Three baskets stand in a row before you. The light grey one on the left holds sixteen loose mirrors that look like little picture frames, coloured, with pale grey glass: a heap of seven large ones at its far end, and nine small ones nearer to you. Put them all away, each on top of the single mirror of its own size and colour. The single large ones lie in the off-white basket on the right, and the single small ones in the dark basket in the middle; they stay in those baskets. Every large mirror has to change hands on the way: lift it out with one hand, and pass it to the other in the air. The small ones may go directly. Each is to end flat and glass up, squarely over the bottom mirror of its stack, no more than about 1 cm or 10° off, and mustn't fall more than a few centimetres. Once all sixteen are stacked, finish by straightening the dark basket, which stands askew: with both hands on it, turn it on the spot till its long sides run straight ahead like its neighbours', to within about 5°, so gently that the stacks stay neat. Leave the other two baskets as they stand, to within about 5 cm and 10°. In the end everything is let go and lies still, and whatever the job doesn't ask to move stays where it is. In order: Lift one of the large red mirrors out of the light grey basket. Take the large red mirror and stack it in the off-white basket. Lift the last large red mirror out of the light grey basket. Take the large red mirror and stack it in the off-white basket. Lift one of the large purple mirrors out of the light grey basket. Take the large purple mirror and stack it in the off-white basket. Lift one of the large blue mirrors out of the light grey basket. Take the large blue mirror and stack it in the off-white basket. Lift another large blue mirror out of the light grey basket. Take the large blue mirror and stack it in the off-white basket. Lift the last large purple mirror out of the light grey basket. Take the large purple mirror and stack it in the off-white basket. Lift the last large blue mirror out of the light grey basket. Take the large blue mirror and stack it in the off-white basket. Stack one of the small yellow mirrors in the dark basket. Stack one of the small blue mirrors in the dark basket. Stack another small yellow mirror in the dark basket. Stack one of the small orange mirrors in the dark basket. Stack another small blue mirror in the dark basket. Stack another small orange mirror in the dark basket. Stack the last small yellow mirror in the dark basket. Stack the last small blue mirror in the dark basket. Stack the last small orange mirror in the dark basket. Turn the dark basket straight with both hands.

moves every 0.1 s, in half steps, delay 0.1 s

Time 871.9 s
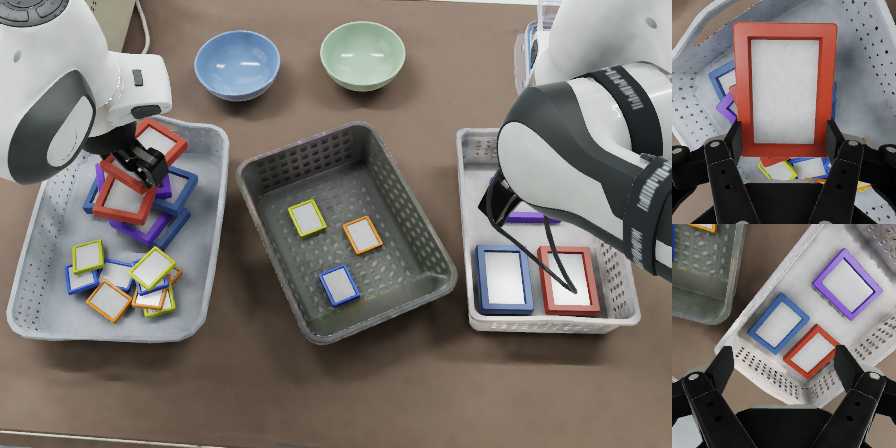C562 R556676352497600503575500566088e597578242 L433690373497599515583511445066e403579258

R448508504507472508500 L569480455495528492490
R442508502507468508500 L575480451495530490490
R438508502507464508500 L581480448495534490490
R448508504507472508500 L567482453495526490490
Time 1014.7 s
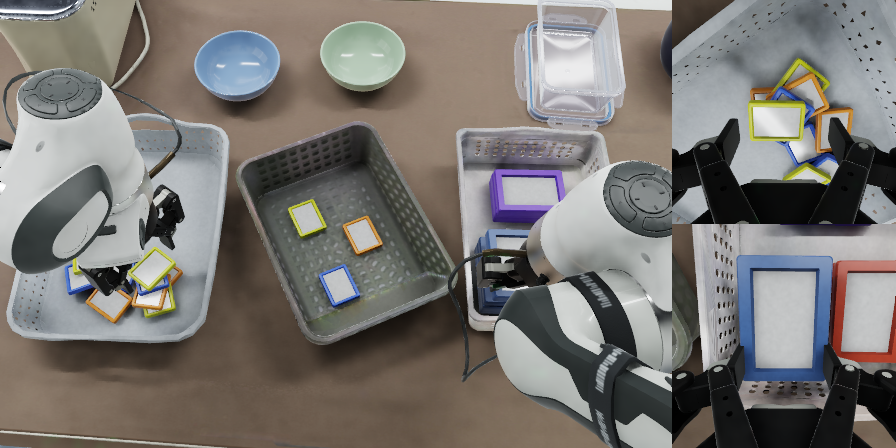C562 R560703337497597522600504499066e592579227 L438703343496600498441496419075e395579249

R492506507 L495506520502506498500
R492506507 L497506520502506498500
R494506506 L497506518
R494504504 L499506514
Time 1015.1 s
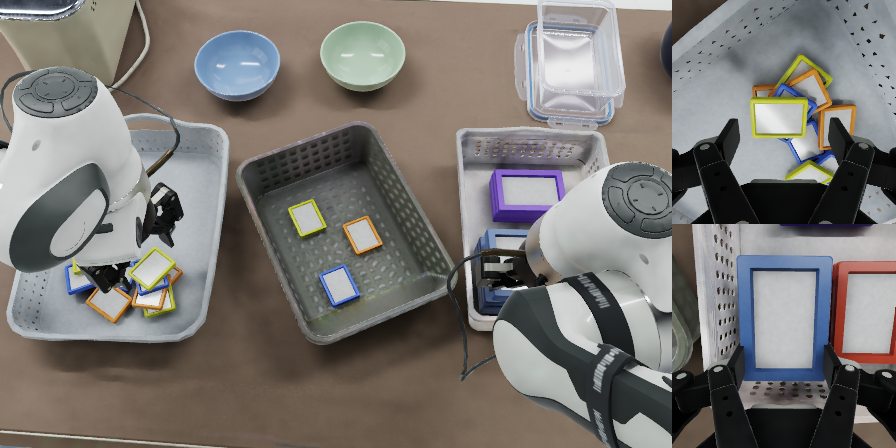C562 R560703337496597523600504499066e592579227 L437703344497600499440498420075e395579250

R496502504 L501504510
R496500504 L502502506
R496498502 L504498506
R496496502 L502496504
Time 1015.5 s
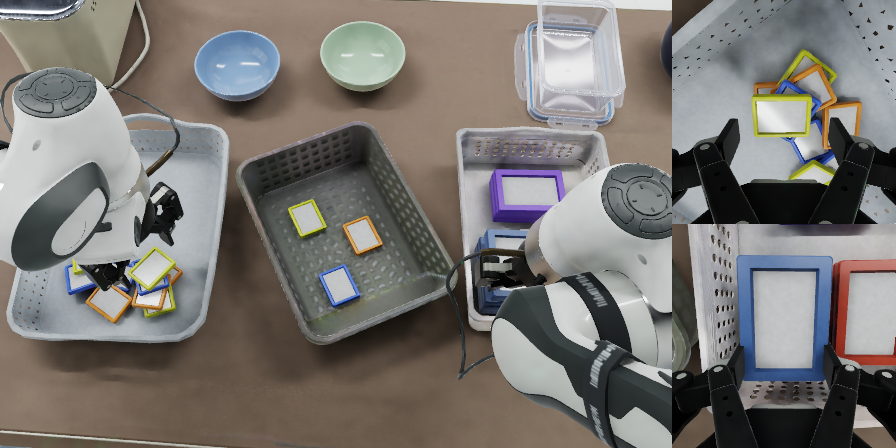C562 R560704337496597523600505498066e591579228 L437704345497600499439497421075e396579251

R496496502 L502496502
R496496502
hold
L500498496
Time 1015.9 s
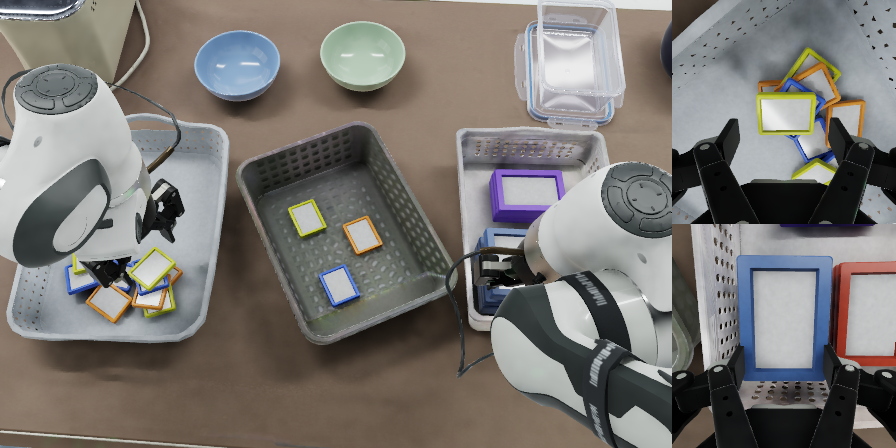C562 R559704338496597523600505498066e591579228 L437704346498600499439498421075e396579251

L500500496
L500500496
L500500496
L500500496
L500500496
L500500496
R500508500 L500508496
R500512500498500502490 L500514496
R500518500496500504490 L500520498
R498520502 L500524498500500502500
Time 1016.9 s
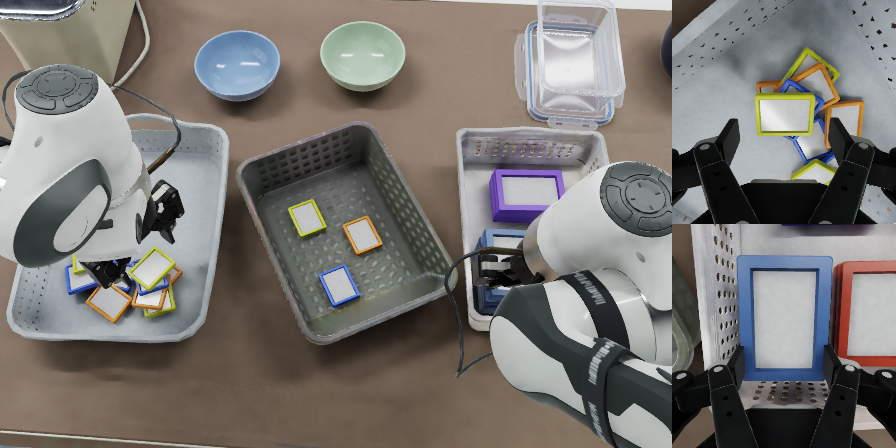C562 R559705337495598522600505497066e591579230 L437705346497600498439497421075e396579252

R498518506498500506490 L502526500
R501518510500498506490 L502528502
R501514510500498506490 L502524504
R503510510 L502520504
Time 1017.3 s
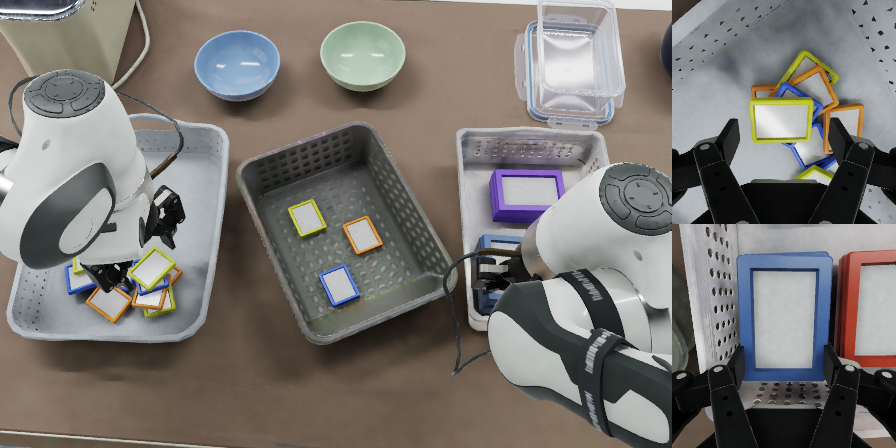C562 R559708337494598520600507495066e591579232 L437708345496600497439495421075e397579254

R503506508 L502514502
R502504506502494502490 L502508502
R502504506502494502490 L502506502
R502504504502494502490 L502506502506500500500
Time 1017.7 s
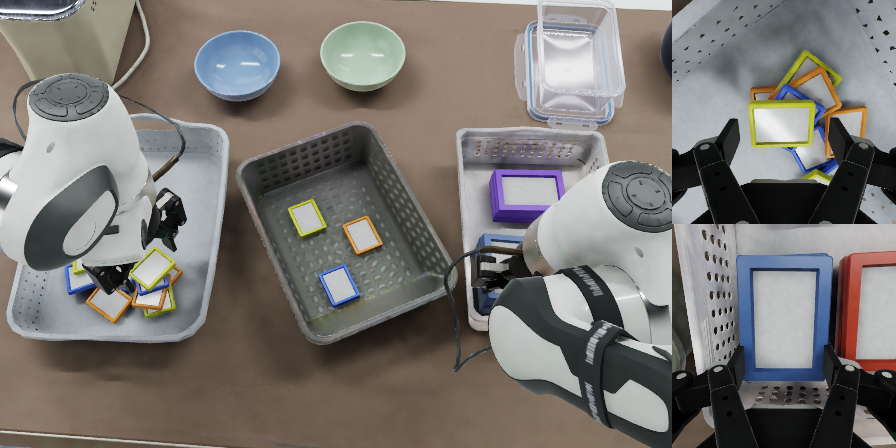C562 R559708338493598519600508495066e592579234 L437709345496600496439495421075e398579255

R502504504 L502506502506500500500
R500504504 L502504500
hold
hold
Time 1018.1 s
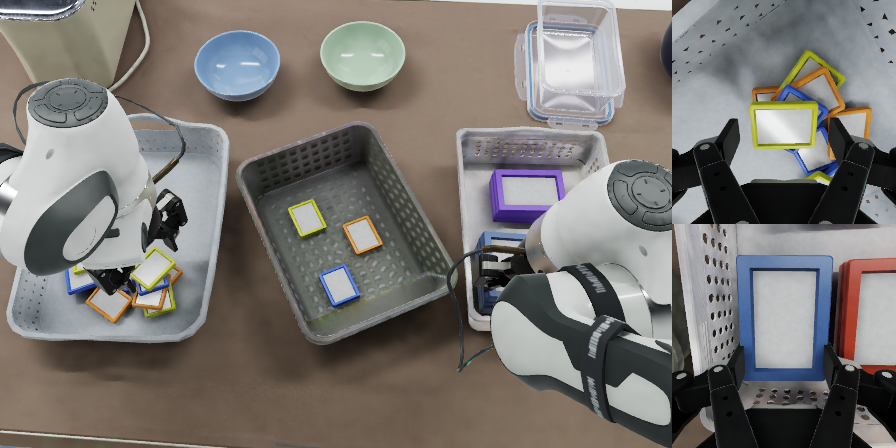C562 R559708339492598520600509497066e592579234 L437710345497600498438497421075e398579255

R500502496
R500502496
R500502496
R502502496
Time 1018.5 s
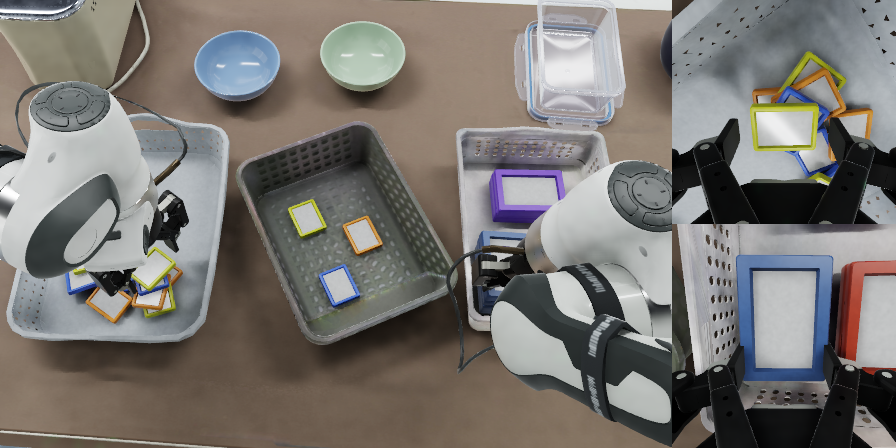C562 R559708339491598520600509498066e592578235 L437710346496600499439497421075e398579255

R502500496
R502500496
R502500496
R502500496500500498514 L500496500500500500466
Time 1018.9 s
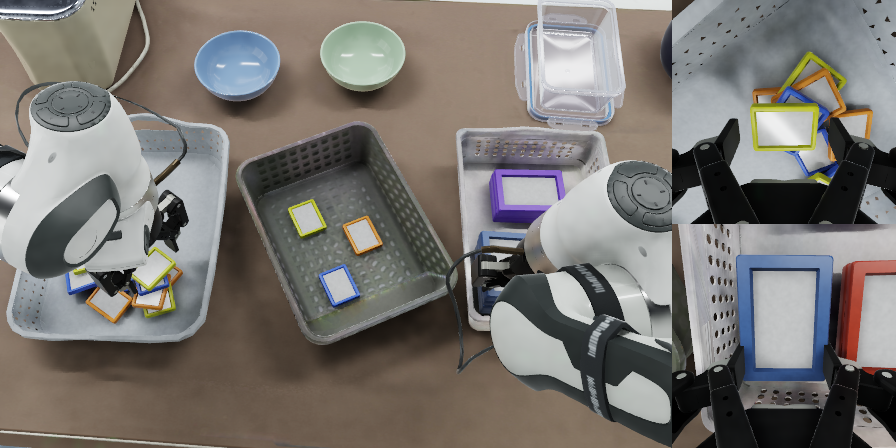C562 R558708339491598520600509498066e592578235 L437710346496600499439497421075e398579255

R504500496500500498511 L500496500500500500466
R504500496500500498511 L500496500500500500467
L498496500500500500482
L498498500500500500484
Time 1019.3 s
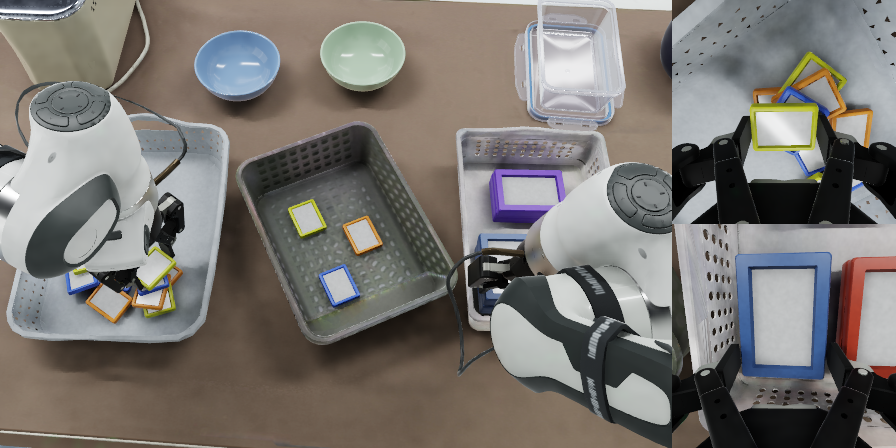C562 R559709338492598520600509498077e592578235 L437709346496600499439497421058e398579255

R500494502 L498498500500500500484
R500484502500498498500 L500474500500498500484
R502474502500496498500 L502448500
R504460502498492498500 L514424505500484500490
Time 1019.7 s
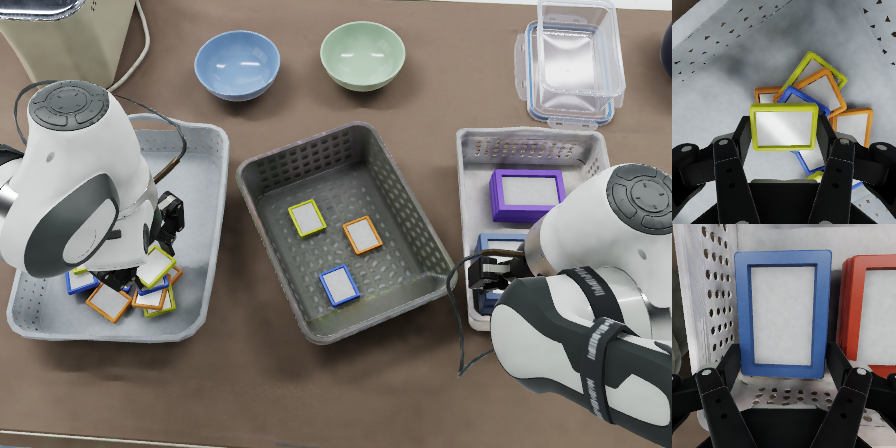C562 R559709338492598519600509498077e592579234 L437708346497600500439498420058e397579253

R504446504496488496500 L527408510498472500490
R506444504496490496500 L529420510498472498490
R508434503496488496500 L547436517496468498490
R510430503496484494500 L564452524496464496490
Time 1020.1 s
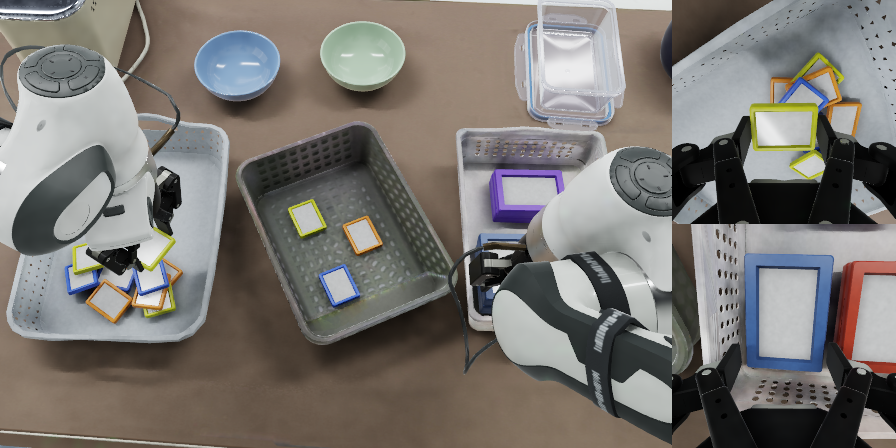C562 R558704338491598516600508502077e593579231 L440695348496600502451499413058e396579249

R512436503496486494500 L566470521494468496490
R512430503496484494500 L580484528492466495490
R514428503495484492500 L593500533489464493490
R514434503495484492500 L587510534487468493490
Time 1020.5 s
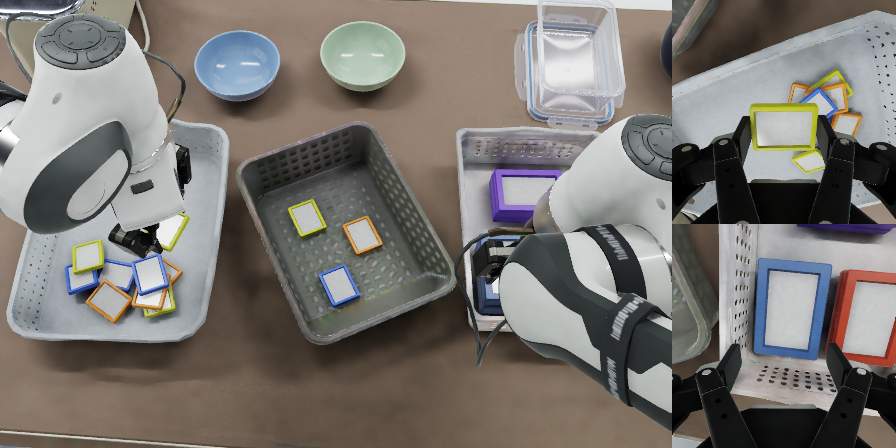C562 R559696338491599513599508509077e593579228 L448688351496600504467503406058e397579250

R516430503495484492500 L595518539487466493490
R518428503495482492500 L601520543487462493490
R518436503495484492500 L593520537488466495490
R518432503495484492500 L599520539487466493490
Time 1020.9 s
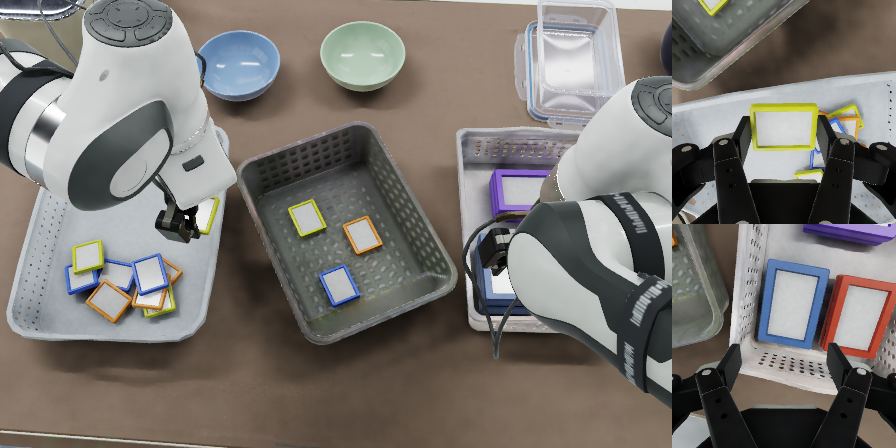C562 R559688338492599509598506517077e594579225 L459688356497600504484504401058e402579257

R518428501495484490500 L603520539487464493490
R518434501495486492500 L593520533487468493490
R525438512495484490500 L599526535487466493490
R532442524495482490500 L603534535487464493490
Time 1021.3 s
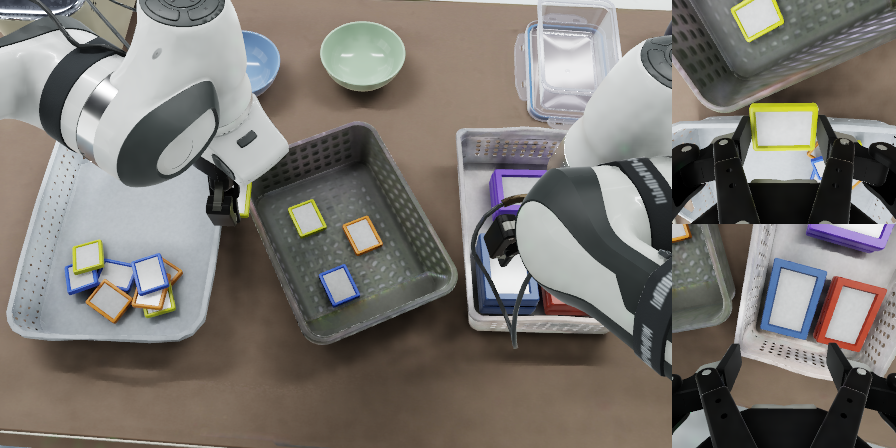C562 R560681338493600506597505524077e594579224 L469688362498600504501504400058e408580265

R532452526495484490500 L594534529488468495490
R535468540495484490500 L592552529490466495490
R538486553493484490500 L590570530490464495490
R536498554493486490500 L576570527490468495490
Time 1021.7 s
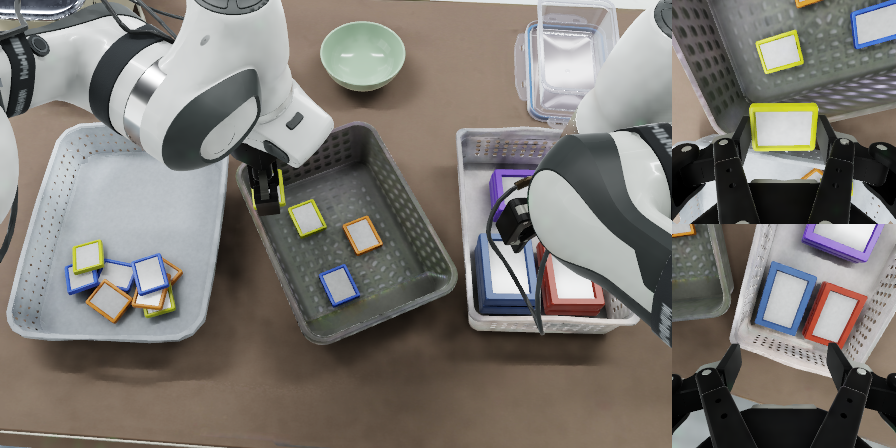C562 R562675341496600505595502532077e595579226 L479691366499600503519503402058e413582273

R534506558491488493500 L564580525492470497490
R534508558491488493500 L552582522494472496490
R534504554491490493500 L543578519496476496490
R531502548493492492500 L537572515496480496490
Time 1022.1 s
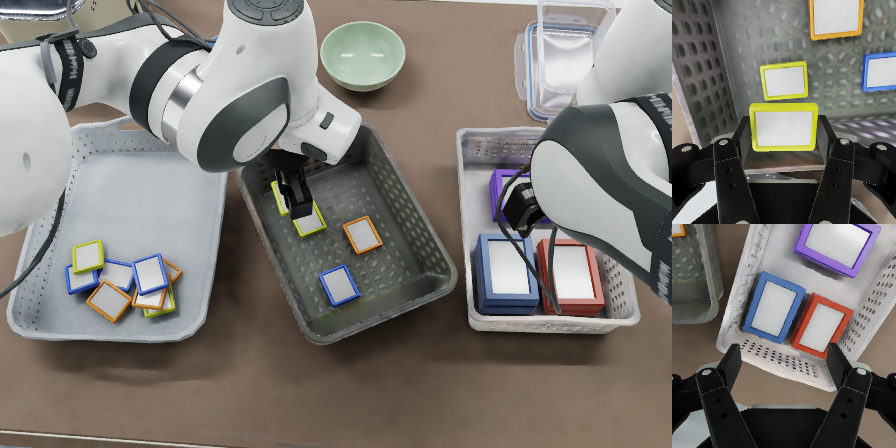C562 R565676346497600503593501537077e595578233 L485699368500600501534501406058e417585280

R529498538493494492500 L531560512496486498490
R529496534495496492500 L525552510496490498490
R528496532496496494500 L523548510
R528496532498498494500 L521546511
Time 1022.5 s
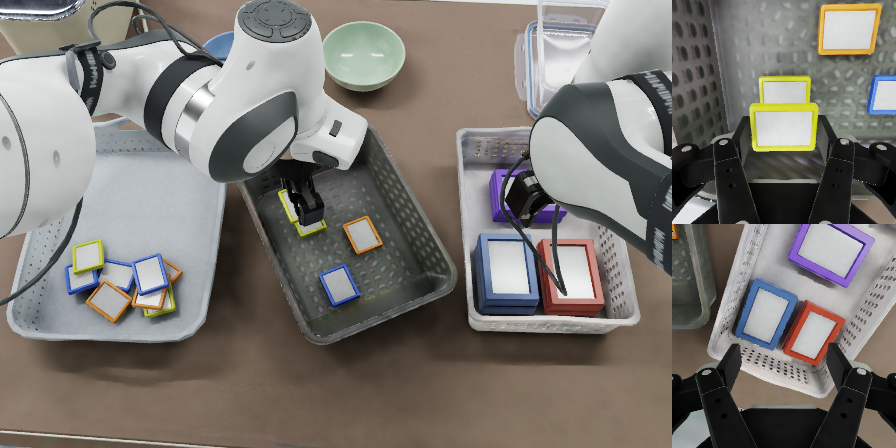C562 R566677350498600501592501539077e595578238 L487704368501600501540501408058e419587283

R530496532498498494500 L521548509
R530498532498498494500 L519548509
R530498532 L519550509
R528498530 L517546507
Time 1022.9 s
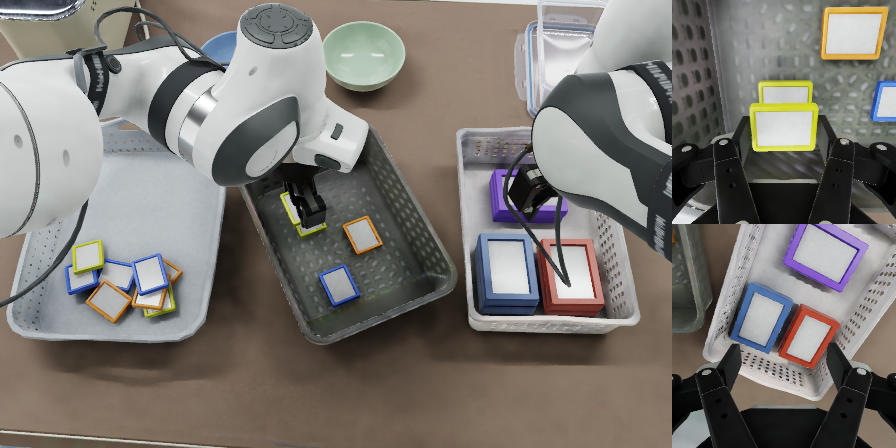C562 R567677352498600501592501539077e596578240 L487707369501600501540500408058e419587284

R526498526 L517542507
R524496522 L515536507
R521496519 L514532505
R521496517 L514530505
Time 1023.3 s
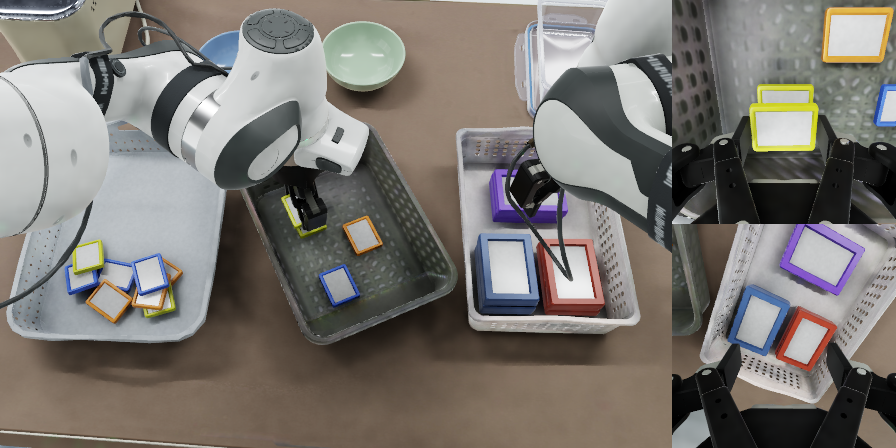C562 R568677353499600501592501540077e596578241 L487708369501600501540500409058e420588285

R519496515 L514530505
R513498509 L513528507
R506500506 L511520507
L507510508
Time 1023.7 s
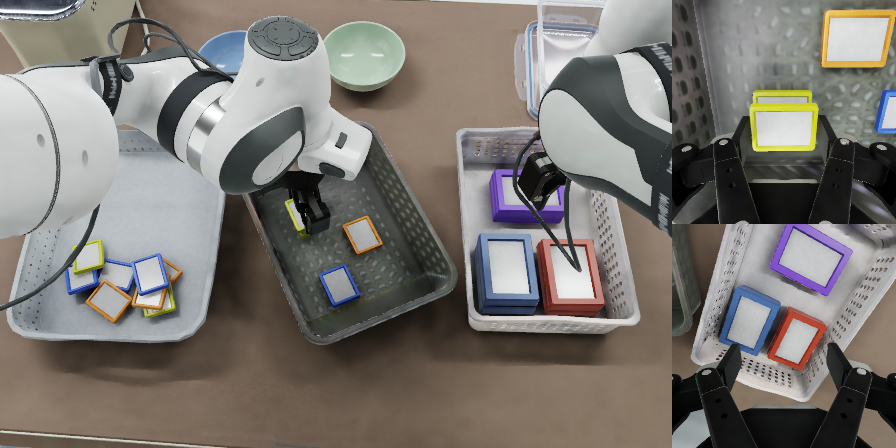C562 R571677355500600500592500540077e596578243 L489712369501600500540499408058e421589287

L504500506
R498500496 L500494502
R498498496 L498492498
R498498496 L498494494
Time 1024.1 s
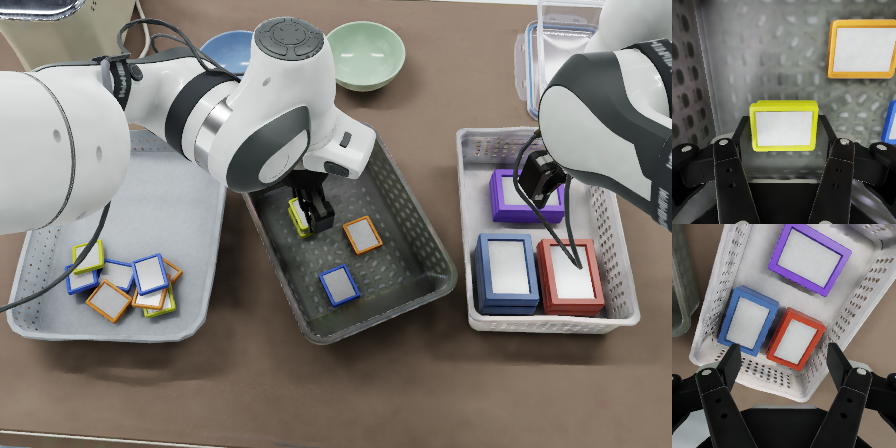C562 R571677356500600500592500540077e596578244 L490712370501600500540499408058e422590288

R498498496 L498496494
R498498496 L497496492
R498498496 L495496492
R498498496 L495496492
R498498496 L495496492
L495496492
L495496492
L495496492
L496496494
L498498494
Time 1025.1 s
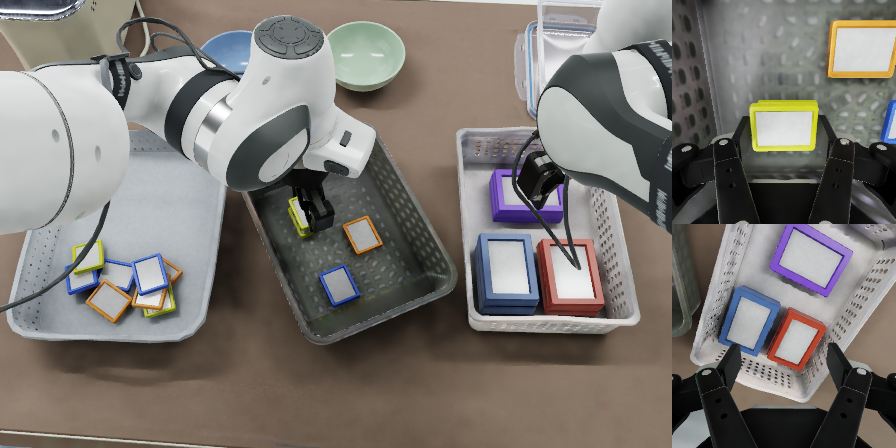C562 R570677355501600500592500540077e596578244 L489712370501600500540499408058e422590288

L498500496
hold
hold
hold
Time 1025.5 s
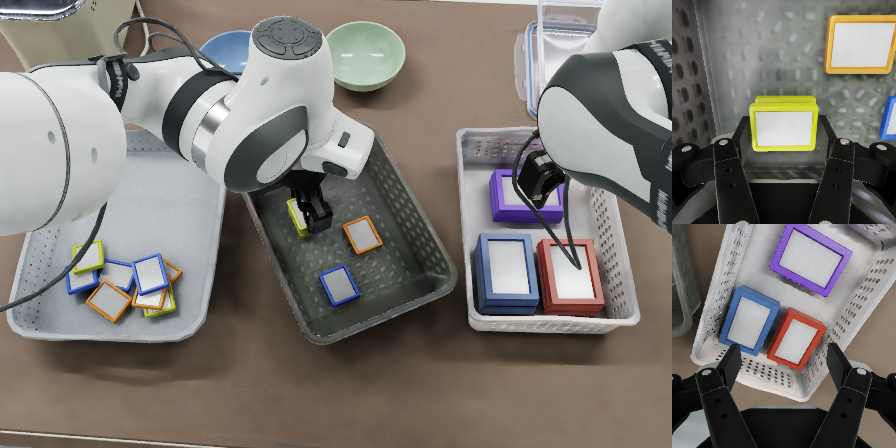C562 R570677355501600500592499540077e596578243 L489712369501600500540499408058e422589287

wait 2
L506508504
L509514507
L509514507
L509514507
L509514507502502500514
L509514507502502500513
L509514507502502500513
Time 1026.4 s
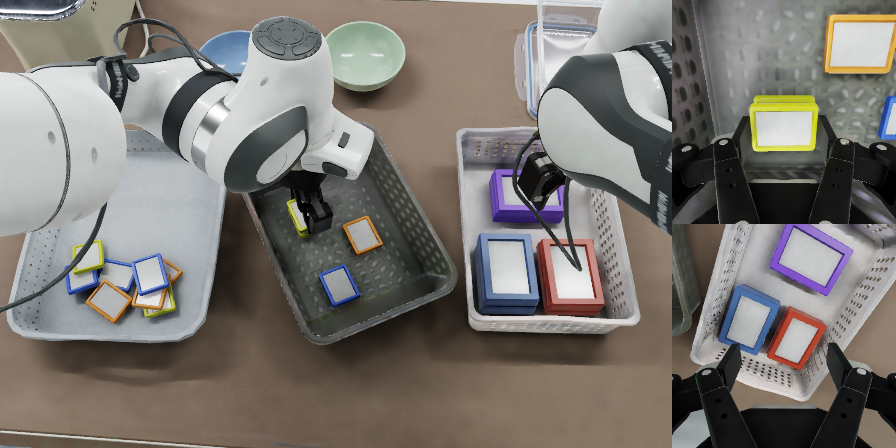C562 R570677355501600500592499540077e596578243 L489712369501600499541499409063e422590288

L509512507502502500507
L507508508
L505504508
L503498508
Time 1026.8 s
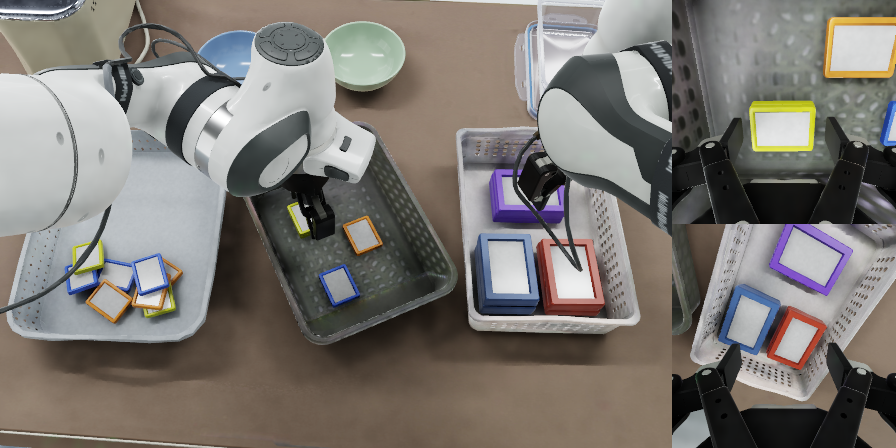C562 R570677355501600500592499540077e596578243 L490714369501600499540499408071e422590288

L503496508
L500470506
L498448504
L481412493
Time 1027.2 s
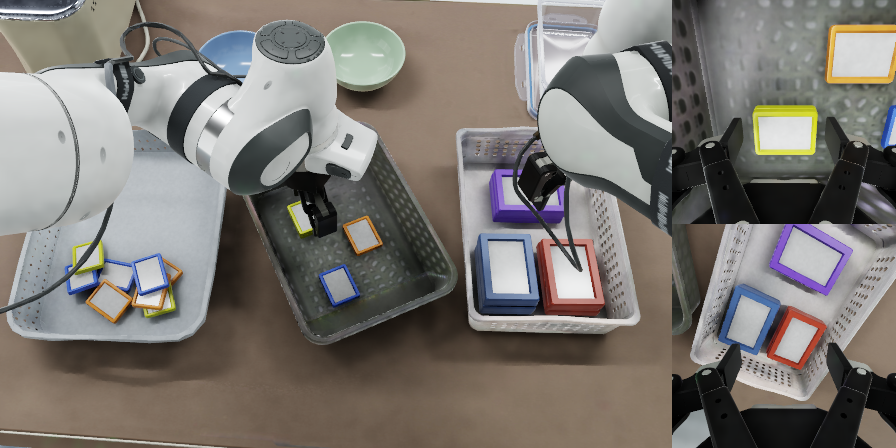C562 R570677355501600500592499540077e596578243 L491712371502600501540500408071e422590287

L462384479
L435384463498504504505
L414398450498504502505
L402422443498506502505
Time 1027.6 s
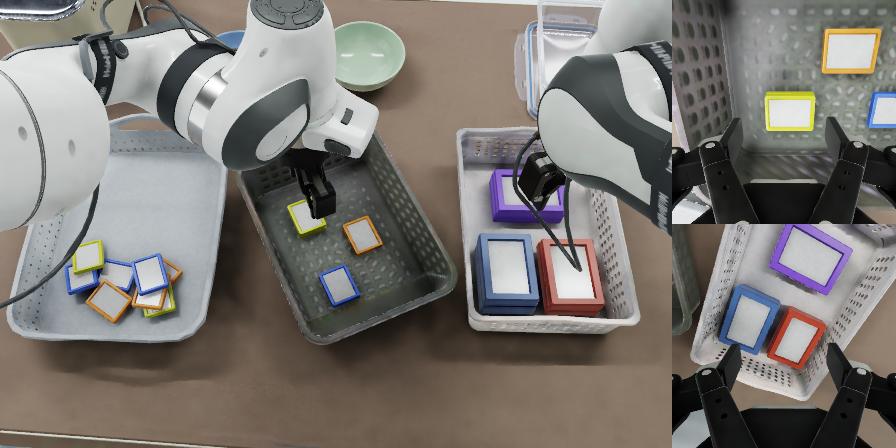C562 R570677355501600500592499540077e596578243 L488698371501600502540501408075e418587282

L391454434
L387476428
L386488426
L388492424496504498500
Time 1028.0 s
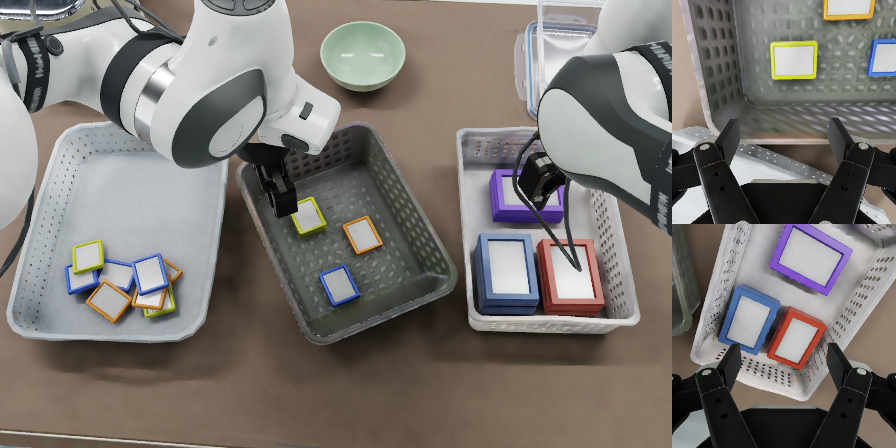C562 R570677355501600500592499540077e596578243 L475693366499600502538502408075e412582272

L390492426
L395492427
L397492427500504496500
L397494429502504494500
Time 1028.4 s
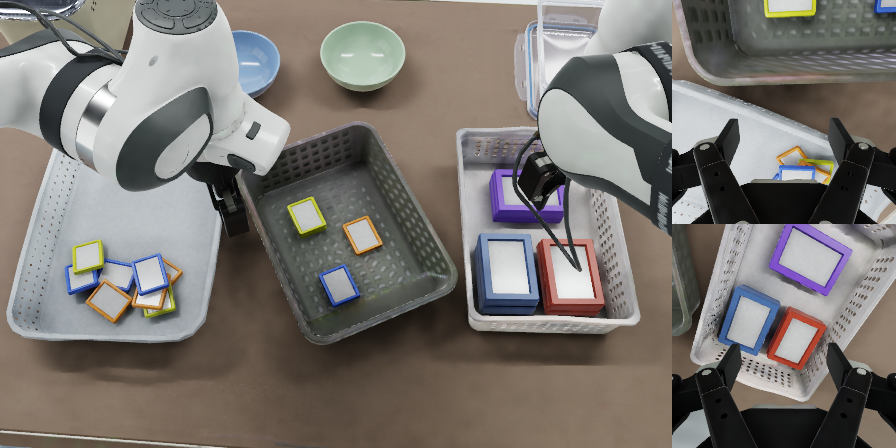C562 R570677355501600500592499540077e596578243 L460693359497600500537501407075e405580263

L399494429502504494500
L399506431502504494500
L405516435502504494500
L415524440504504494500
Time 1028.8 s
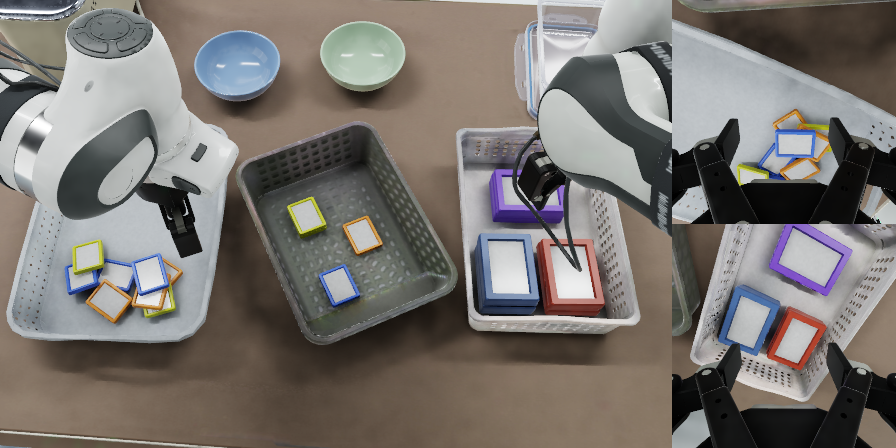C562 R570677355501600500592499540077e596578243 L447694352497600500535501406075e400579254

L432522449504502496500
L449526460
L464528469
L470530476
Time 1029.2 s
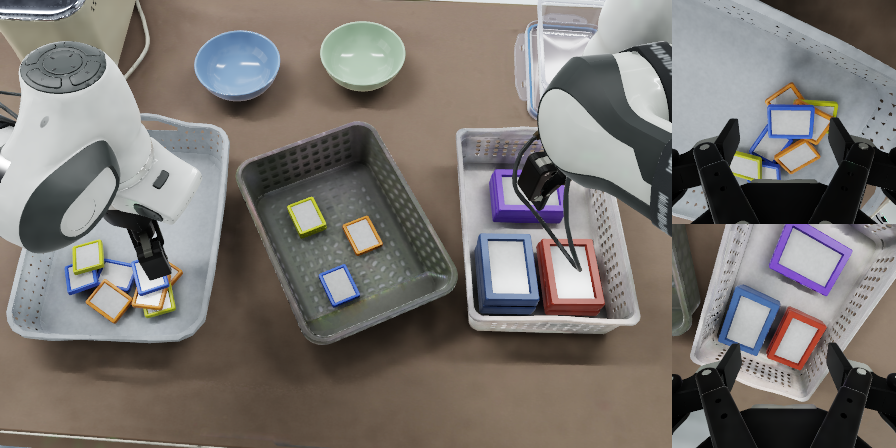C562 R570677355501600500592499540077e596578243 L441698348498600501535501406075e397579249

L472528480
L475524482
L475520486
L477520488
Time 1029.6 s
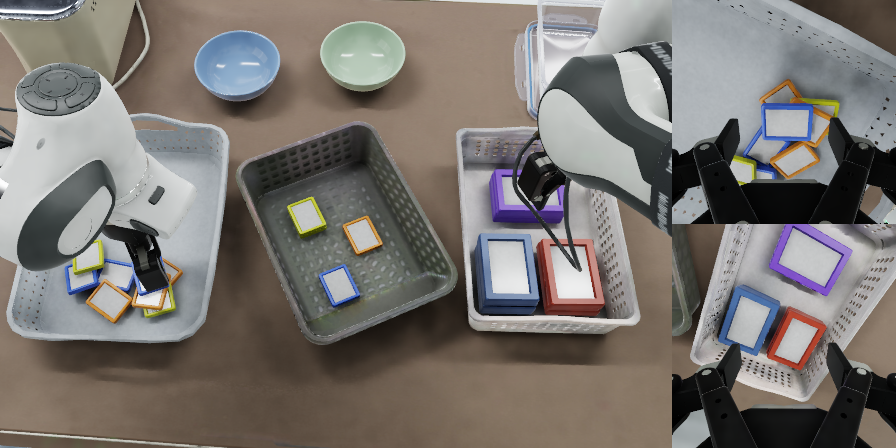C562 R570677355501600500592499540077e596578243 L439702346499600501535502406075e397579249

L477520488
L477522490
L477518490
L479514491
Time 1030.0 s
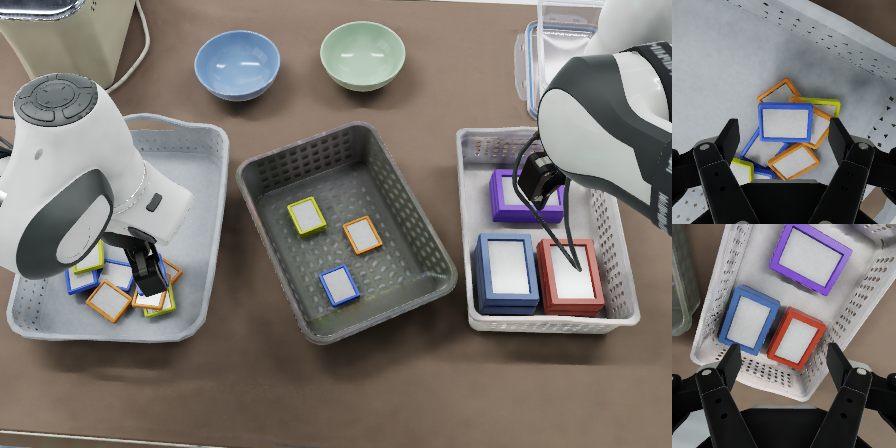C562 R570677355501600500592499540077e596578243 L439704345499600502535502407075e397579249

L481512493
L482510495
L484508495
L484508495
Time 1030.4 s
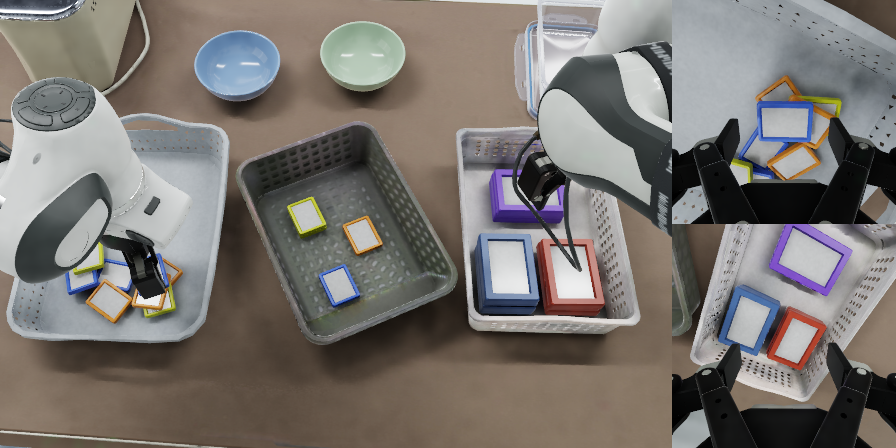C562 R570677355501600500592499540077e596578243 L438705345499600502535502406075e397579249

L490504495
L496500496
L500496498
L502496498
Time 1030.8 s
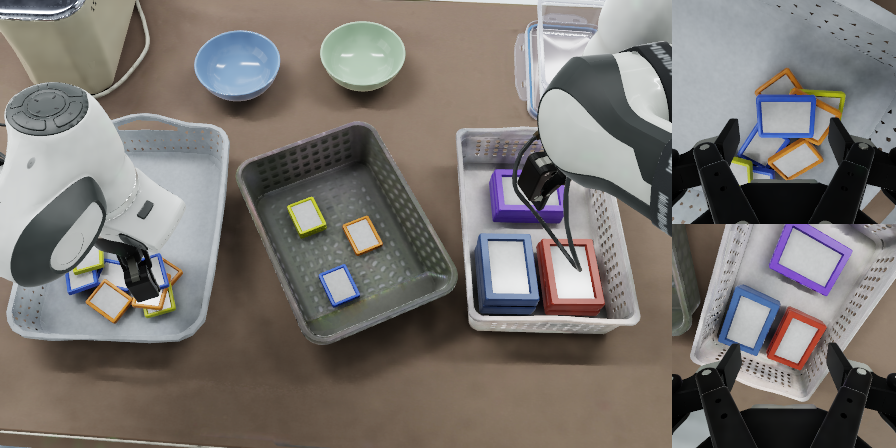C562 R570677355501600500592499540077e596578243 L436706345499600502535502406075e397579249

L502494498
L502494498
L502494498
L502494498
L502494498
L502496498
L500496498
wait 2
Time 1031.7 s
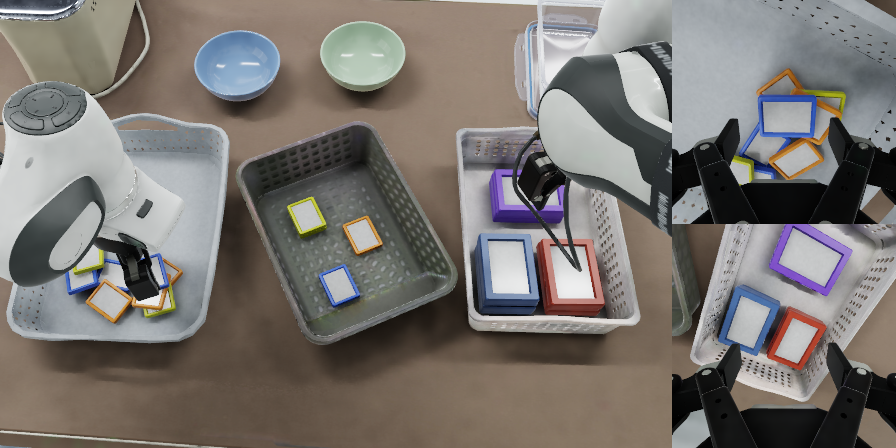C562 R570677355501600500592499540077e596578243 L436705345499600502535502406075e397579248

L500502496
L500502496
L500502496
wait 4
L502508500
L502514500
L502520500
L502524502
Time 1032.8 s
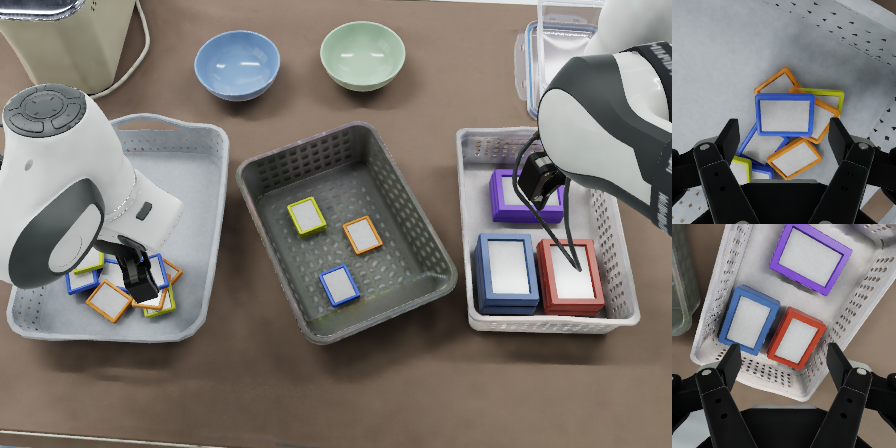C562 R570677355501600500592499540077e596578243 L436706344499600502535502406075e397579248

L504528506500500498500
L505530510
L507530512
L507528514
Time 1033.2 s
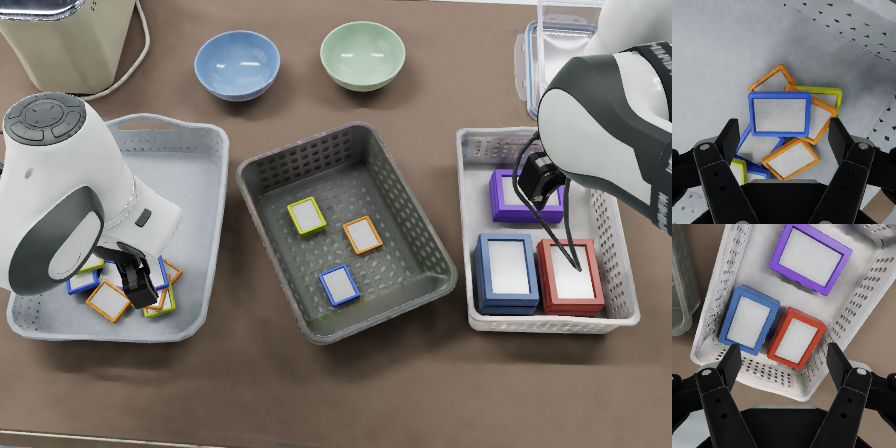C562 R570677355501600500592499540077e596578243 L435708343499600502534502406075e397579248

L507524516
L507522516
L507520516
L507518516
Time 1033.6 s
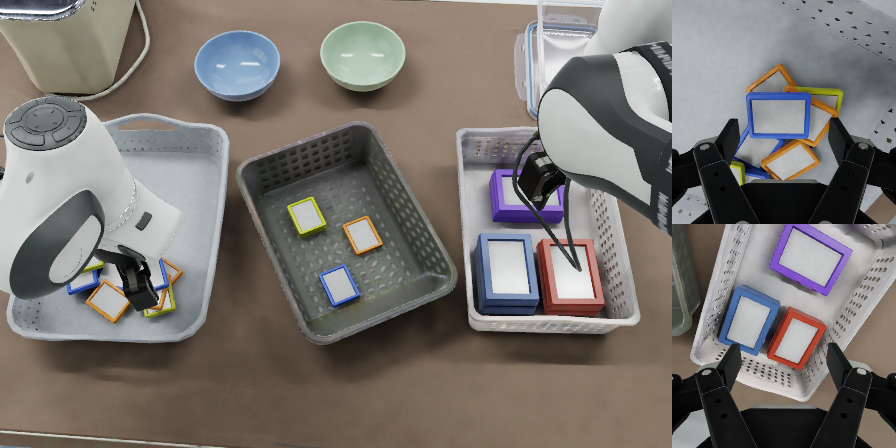C562 R570677355501600500592499540077e596578243 L435709343499600502534502406075e397579249

L507518516
L507518514
L505512512
L505506510
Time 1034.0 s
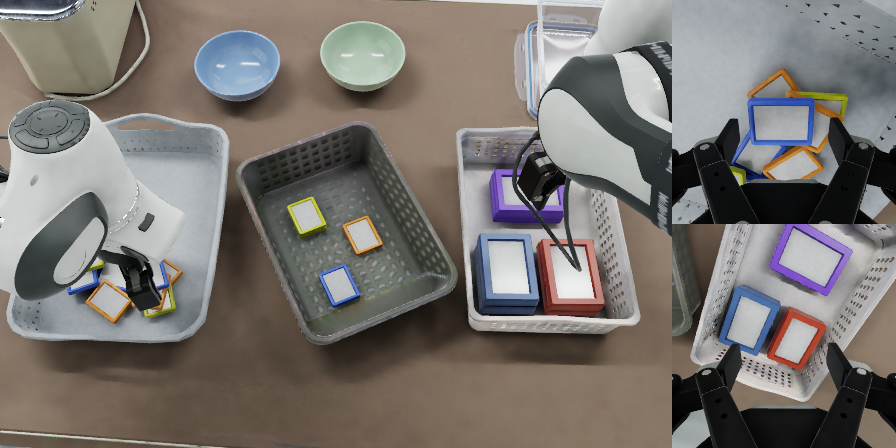C562 R570677355501600500592499540077e596578243 L436711344499600502534502406075e398579251

L503498508
L502494504
L502494500
L502494496
